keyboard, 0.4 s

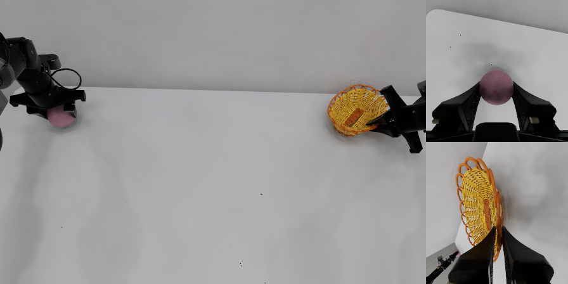R 382 588 503, -44 78 46, 51 63 -58, 10. L -378 596 549, -4 97 24, 99 1 13, 55. Camera 636, 0 79 61, 100 0 0

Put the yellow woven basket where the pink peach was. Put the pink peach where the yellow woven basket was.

R> f6 x10 L> a1 f8 w1 x11
